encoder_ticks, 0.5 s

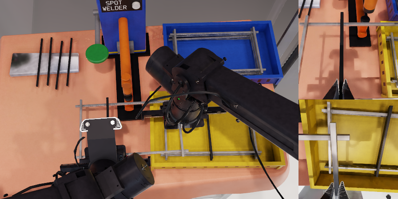R joints 38 102 81 -65 0 38, 271 -96 122, 1 1 -100, -1 -100 -1, 5. L joints -66 84 52 -33 -42 -57, 230 62 136, 71 -1 -71, -1 -100 1, 5. Camera 1 -3 868, 41 -4 -91, -8 -100 1
2486,3213,2973,1309,2049,2481,5,1293,3001,2637,1669,1565,1401,5

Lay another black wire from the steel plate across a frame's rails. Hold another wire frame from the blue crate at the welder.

2486,3218,2974,1309,2049,2481,0,1294,3001,2634,1674,1564,1401,0
